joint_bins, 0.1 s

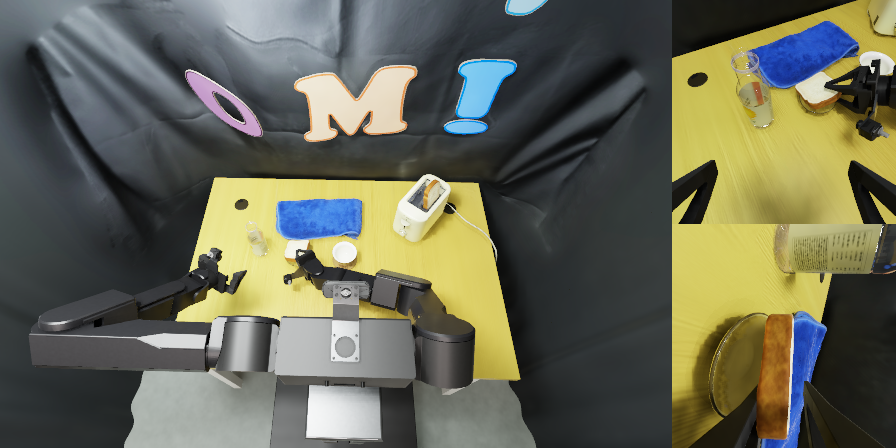R joints -37 2 81 -74 37 11 38, 437 167 64, 74 51 -44, 37 25 90, 29. L joints 9 -96 -55 119 72 3 7, 317 361 217, 71 -41 -57, -50 -86 -1, 99. Camera -177 4 1264, 53 2 -85, 2 -100 -1

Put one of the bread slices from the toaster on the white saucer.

128 128 128 128 128 128 128 80 128 128 128 128 128 128 128 255
